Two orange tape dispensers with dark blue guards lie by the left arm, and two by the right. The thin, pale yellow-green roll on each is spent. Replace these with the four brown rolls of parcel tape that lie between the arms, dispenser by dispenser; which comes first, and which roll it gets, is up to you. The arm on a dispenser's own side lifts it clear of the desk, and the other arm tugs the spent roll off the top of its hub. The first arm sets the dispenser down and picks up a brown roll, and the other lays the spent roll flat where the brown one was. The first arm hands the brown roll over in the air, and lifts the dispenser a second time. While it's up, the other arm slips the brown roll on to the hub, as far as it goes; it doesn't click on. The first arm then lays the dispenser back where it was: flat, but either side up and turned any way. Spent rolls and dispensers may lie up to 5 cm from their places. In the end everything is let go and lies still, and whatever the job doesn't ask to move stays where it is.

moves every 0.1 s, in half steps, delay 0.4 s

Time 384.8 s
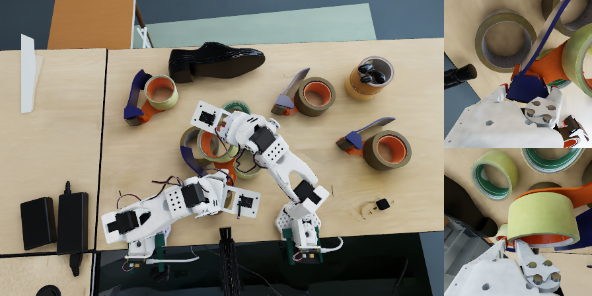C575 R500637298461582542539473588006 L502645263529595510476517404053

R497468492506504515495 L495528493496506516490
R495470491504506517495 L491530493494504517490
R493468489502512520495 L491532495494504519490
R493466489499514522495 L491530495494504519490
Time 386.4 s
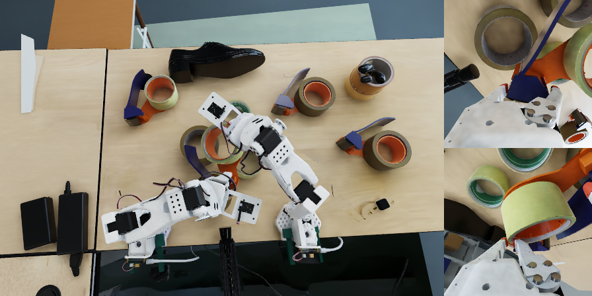C575 R502634295463583541560488579006 L503646262528595508469518407053

R500516500495500493495 L508480503504500486490
R500512500495500495495 L506488501503500490490
R500506500 L506490503503500492490
L502494502
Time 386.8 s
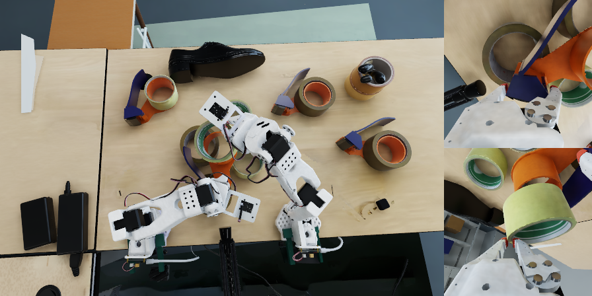C575 R500627295453574548559487579006 L500652262513599504468508406052

L502496500
L504496500
hold
hold
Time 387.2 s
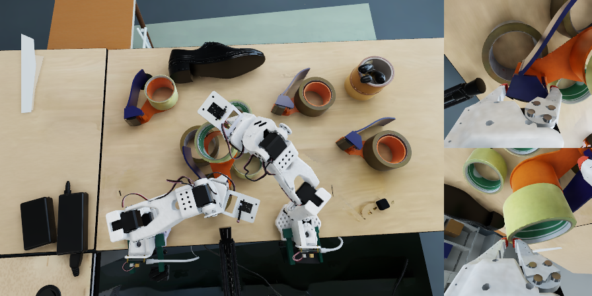C575 R500628295455576546559487580006 L500651262516599505468510406052

hold
hold
R506484513509508511495 L492494513500484496490
R511468526514516520495 L486490529499468494490
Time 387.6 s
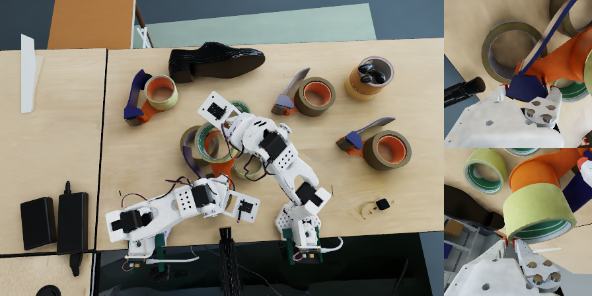C575 R500629295455577546559487580006 L500651262517598505468510406052

R516458532519520524495 L481488538501462492490
R518458530519518523495 L479488540501460492490
R523460527518518520495 L475486543501460492490
R525466527516520520495 L472488545503462492490
R527468523516520520495 L468488548505462493490
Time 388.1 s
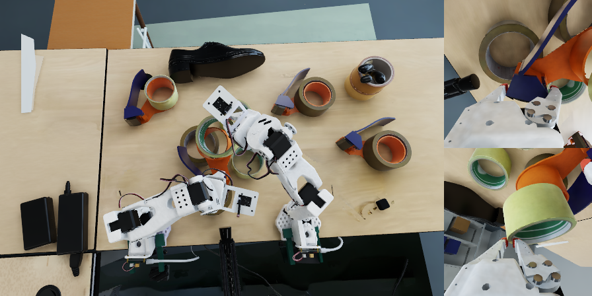C575 R501626298453571552565488575006 L499649265520598507480511403052

R529474524512520516495 L464490550505462493490
R530482520509518511495 L454494551504462497490
R530490518507518509495 L448494550504462498490
R521492511507512507495 L464498532502476502490
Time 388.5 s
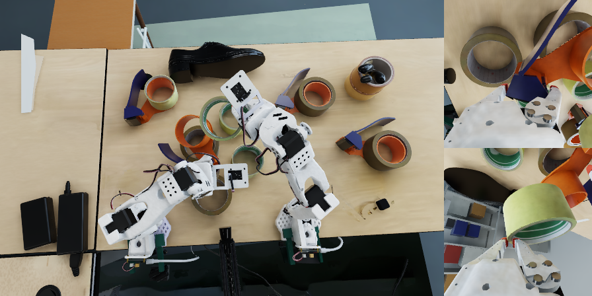C575 R506618304452556568577490563006 L493646275522596516512514402052

R519498510503510504495 L460502527500478504490
R525500511501514506495 L447504536500472504490
R521500509503512506495 L452504532500474504490
R520502504502510502495 L452508526497478506490
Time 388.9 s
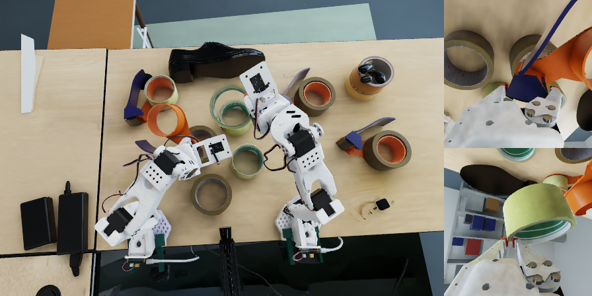C575 R511616308457551574584492554006 L485645284520595523535515408052

R522506505500510502495 L440510527497476508490
R520506504500510502495 L443510525495476505490
R518508502500510502495 L441510519495478505490
R520508502502510502495 L435508520497478506490
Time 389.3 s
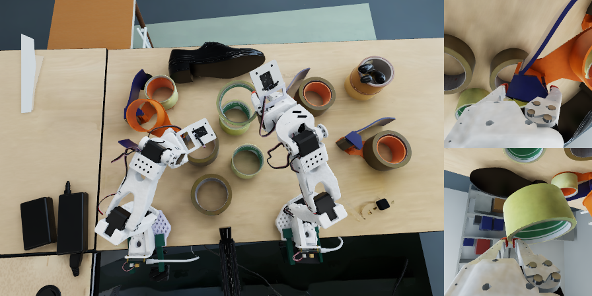C575 R515617309461550577588494548006 L476645290513595527550517415052

R518506502502508502495 L440506517497478506490
R516506500500508502495 L440506513497480506490
R516510498500508502495 L432504512497480506490
R516508500502506502495 L440504509498482504490
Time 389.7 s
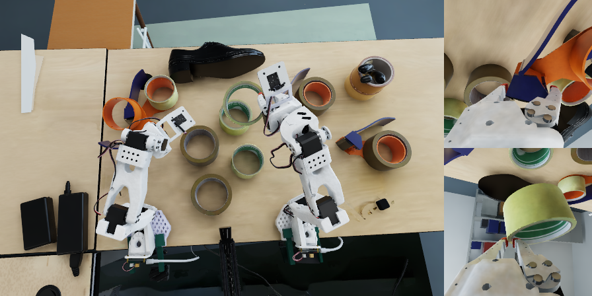C575 R519619310466552578590495542006 L464647294505596526563517424052

R516508498502508502495 L441504503498482504490
R516512498500508502495 L432504498498480504490
R514510498 L442504497498484504490
R515516496498506500495 L446506495496486503490
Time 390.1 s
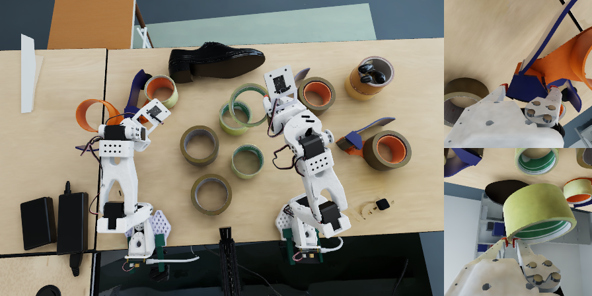C575 R522622310470553579592496538006 L451648297498597524573518434052

R517520494496508502495 L436510492494482503490
R512516497496506502495 L449510492494484501490
R515518496496506500495 L455512488494488499490
R517526492494508499495 L446518483490486499490
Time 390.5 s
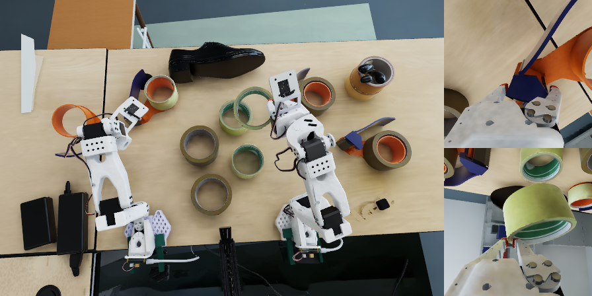C575 R525625309473555579594497534006 L438648296492597521580519444052

R519532490492508499495 L444532481483484494490
R520534488492508499495 L458538485481490490490
R517532490492508499495 L481544492479496487490
R513524492494506501495 L498542500481498488490
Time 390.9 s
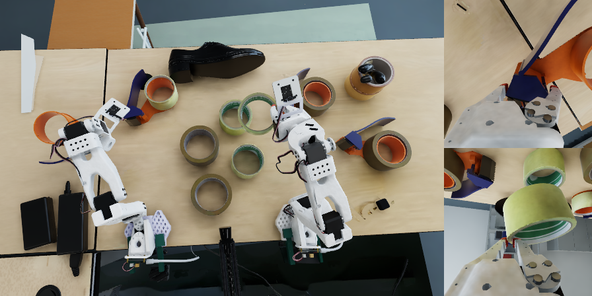C575 R528631307477560577595498530006 L426651294490598515587516453052

R511518493496506502495 L504538502483502490490
R509514495 L504530502487502492490
R506506499 L502518500493500495490
R506506499500504500495 L502512500
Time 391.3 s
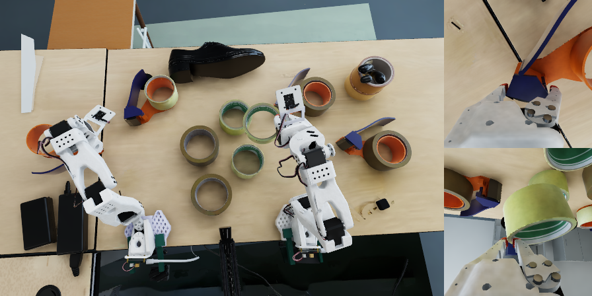C575 R531637305481566573596498526006 L421658292496600503590505456052

R506510497498504500495 L502514500496500498490
R507512495496504500495 L502516498494500497490
R506510497 L502518496495500495490
R508510497498504500495 L502514498
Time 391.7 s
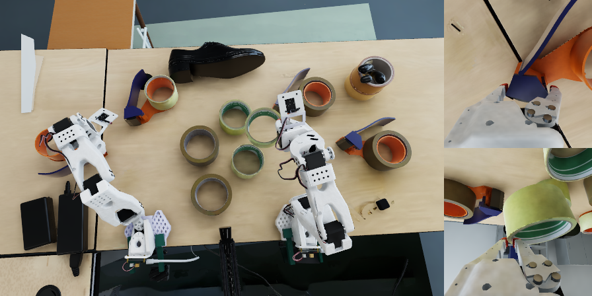C575 R532640304483568572597499524006 L421663292500600496590498456052

R509512495498504500495 L502516498494500497490
R504506497 L502516498
L502512496494500497490
R502498502 L504512497494500497490
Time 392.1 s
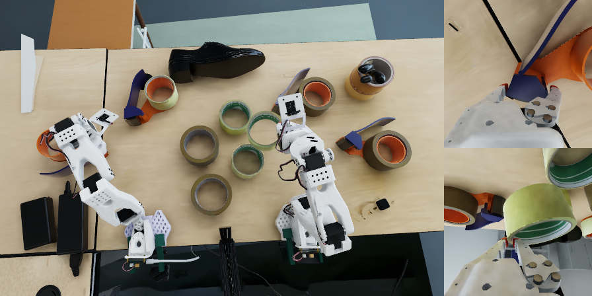C575 R533643303484570570597499523006 L421664292501600495590497456052

R502496502 L504512497494500497490
L505512495494500497490
L504512497494502497490
L502510498
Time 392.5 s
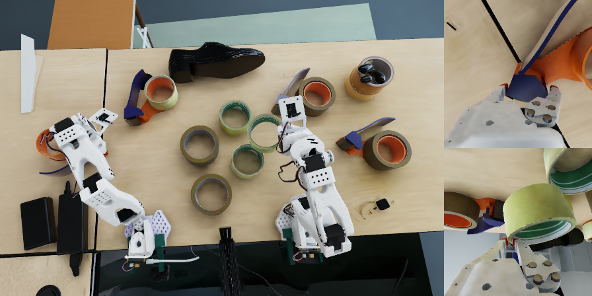C575 R534644302485571569598499522006 L420664293500600496590498456052

L502510498
L502508498
L502506498
L507504493494500497516
L516502488493500495516
L511494491496500498514
L502472500504500502500
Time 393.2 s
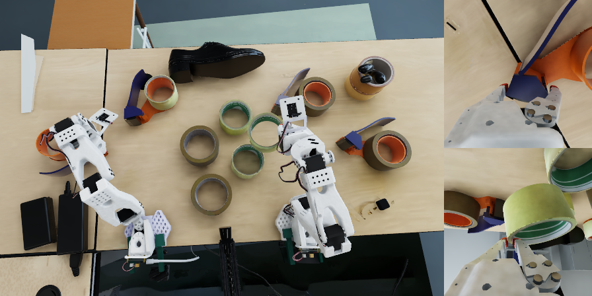C575 R534644302485570570598499521006 L420664293500600496590498456052

L498448502517500510500
L498424504530500518500
L503424506534508520500
L510438503528514518500
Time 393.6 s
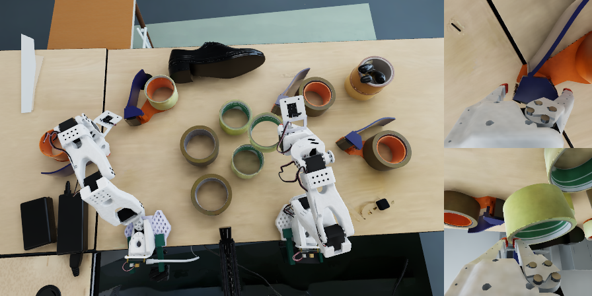C575 R534644302485570570598499521006 L422667291503600491589493456067

L516450504522520515500
L518456504518524514500
L522466505515530512500
L524470505513532512500
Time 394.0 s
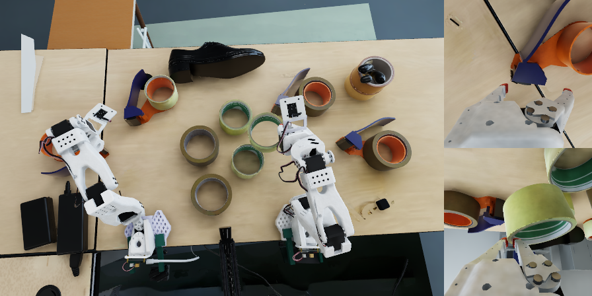C575 R534644302485570570598499521006 L423654293491599511587513453067

L526476505511534511500
L528480503509534511500
L530484504507536509500
L530484504505536509500
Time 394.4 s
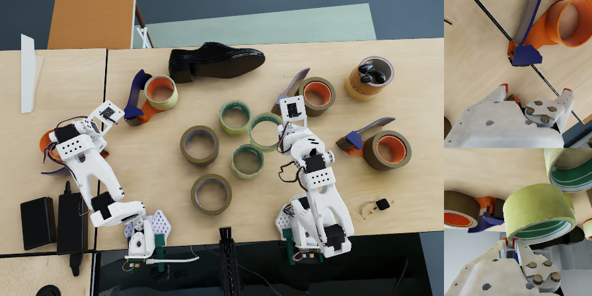C575 R534644302485570570598499521006 L426648295487597521577523440067

L530486502505538509500
L530488502505540511500
L530490502503538508500
L530492500503538508500
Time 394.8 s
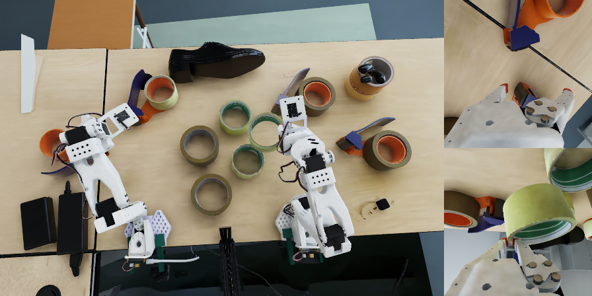C575 R534644302485570570598499521006 L432646297487595528557530424067

L530492500503540508500
L530492500503538508500
L531492498503538508500
L531492496505538509500
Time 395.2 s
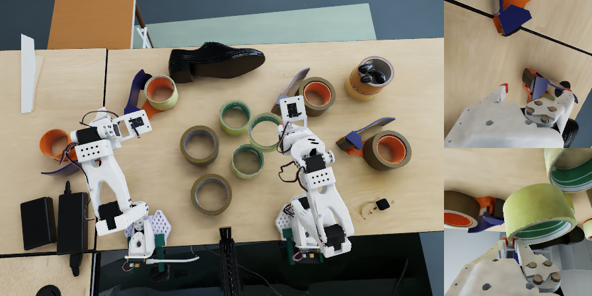C575 R534644302485570570598499521006 L438646298490595531532533411067

L531494496505538509500
L531494496505540509500
L529494495503540508500
L529492493503538508500
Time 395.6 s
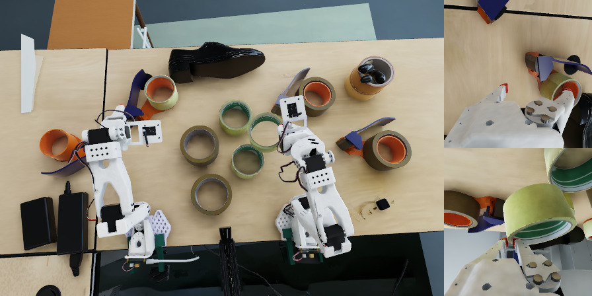C575 R534644302485570570598499521006 L445646299493594533504533406067

L531494492505538509500
L529494491505538509500
L529494491505538509500
L529494491505538509500
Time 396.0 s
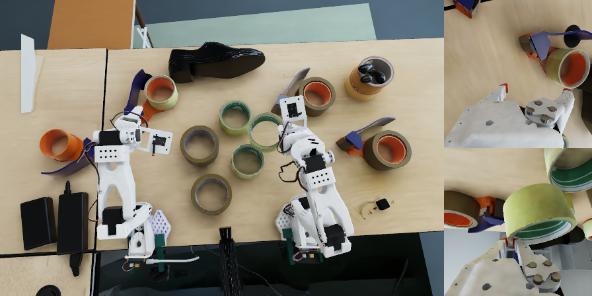C575 R534644302485570570598499521006 L452647299498594534472532410067

L527494489505538509500
L528494487507538509500
L528494487507540507500
L528494487507538507500
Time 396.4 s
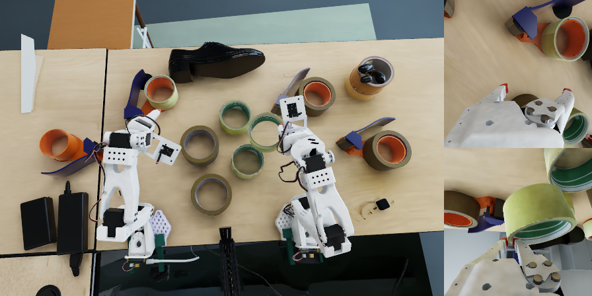C575 R534644302485570570598499521006 L458647298502594535449531420067

L528494487507538507500
L526494485507538507500
L526496485507538507500
L526496485507540507500
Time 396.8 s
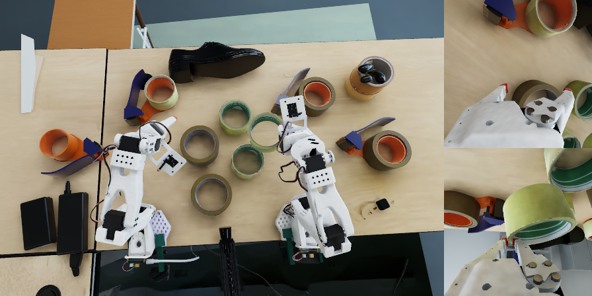C575 R534644302485570570598499521006 L466648297507593536424528441067

L524494483509540507500
L524494483509538505500
L523496481507536507500
L523496481507538505500
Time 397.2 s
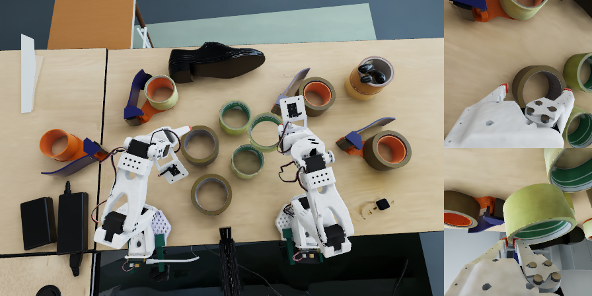C575 R534644302485570570598499521006 L471648294511593535411525462067

L523496479509538505500
L521498476507538505500
L519496478507536505500
L519496478507536505500
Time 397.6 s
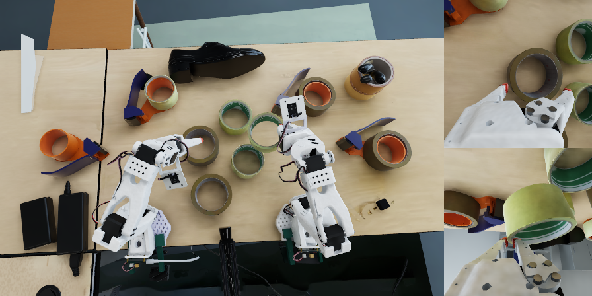C575 R534644302485570570598499521006 L477649291516592535403520490067

L519498476507538505500
L517498474507538505500
L513500473507536505500
L514500471505536507500
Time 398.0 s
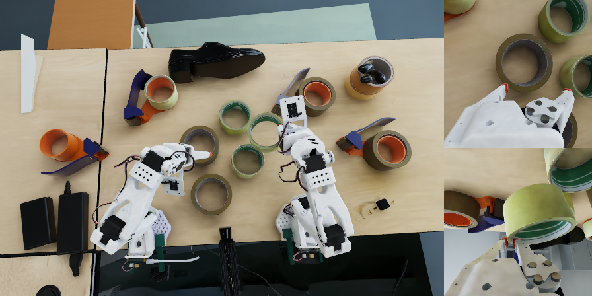C575 R534644302485570570598499521006 L482650287520592533403515517067

L510502469503536508500
L504504466501536508500
L500506468501534508500
L498506469499528510500
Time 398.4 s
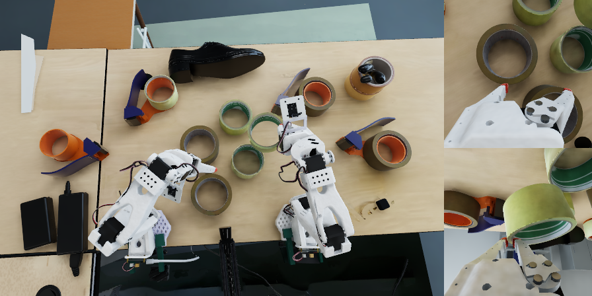C575 R534644302485570570598499521006 L486651282524592530410509543067

L497504475499522508500
L494502479499518506500
L492502481499514506500
L492500485500512504500
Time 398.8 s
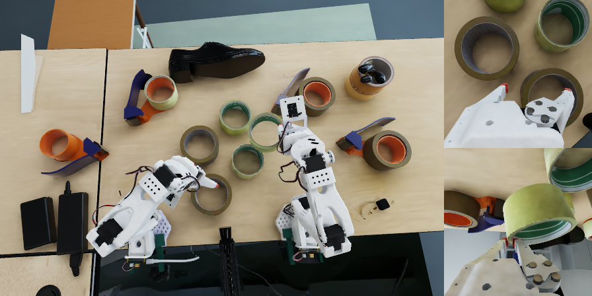C575 R534644302485570570598499521006 L488654275524594523425503566067

L492502485500512504500
L494500485500512504500
L494500485498512504500
L495498491500506502500
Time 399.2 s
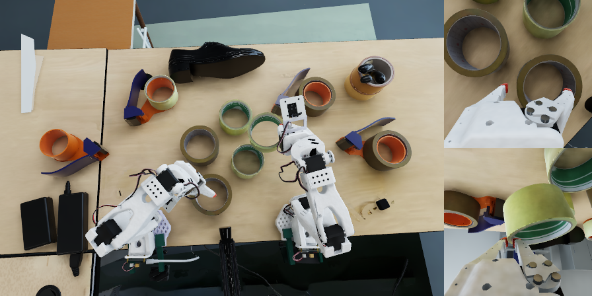C575 R534644302485570570598499521006 L488655272522596519432501573067

L495496495
L494494497
L496494498
L496494498
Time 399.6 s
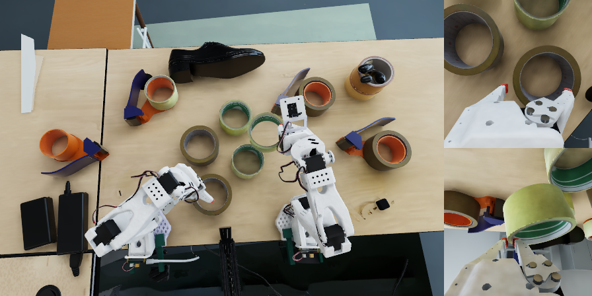C575 R534644302485570570598499521006 L487656270520597516437500578067

L496494498
L496496500
hold
hold
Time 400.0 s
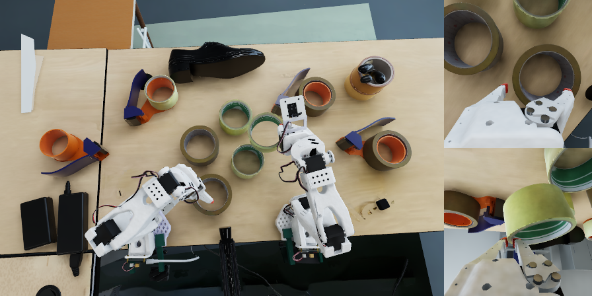C575 R534644302485570570598499521006 L487656270520597516437500578067

hold
hold
L502508500500502500460
L508516499500504500460
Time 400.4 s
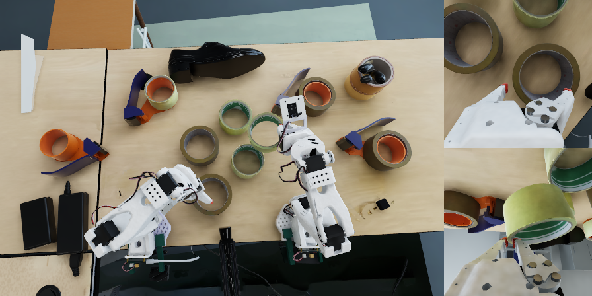C575 R534644302485570570598499521006 L487656270520596517437500578067

L508526501500502500466
L508528503500500500486
L506522503498500502495
L506518503
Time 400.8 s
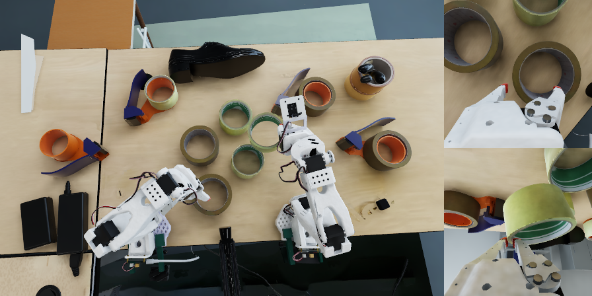C575 R534644302485570570598500521006 L487657269520597516438500578046

L506518503
L504516500
L504516500
L504516500
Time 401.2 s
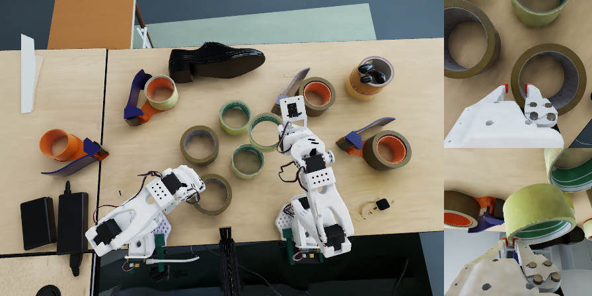C575 R534644302485570570598500521006 L488661270520597516438500579023

L504516500
L504512502
L502506500
hold
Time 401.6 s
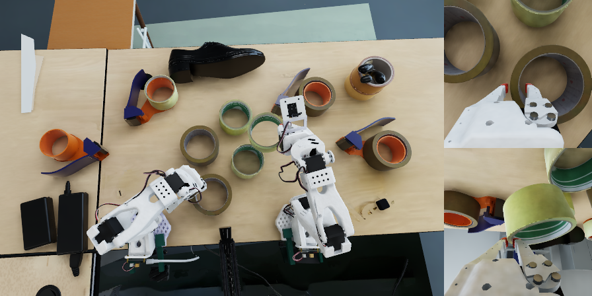C575 R534644302485570570598500521006 L488664271520597516438500579022

hold
hold
hold
hold
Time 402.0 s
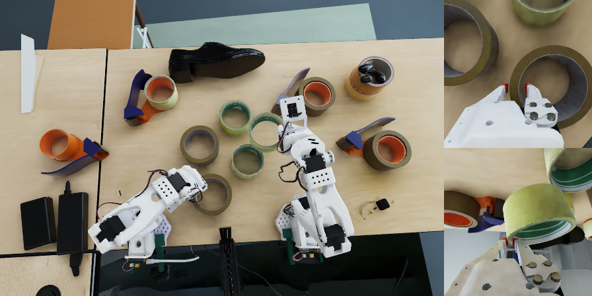C575 R534644302485570570598500521006 L489666271520597516438500579022

hold
hold
L504498497500500498477
L509498493498498498477
L507498495498498498488
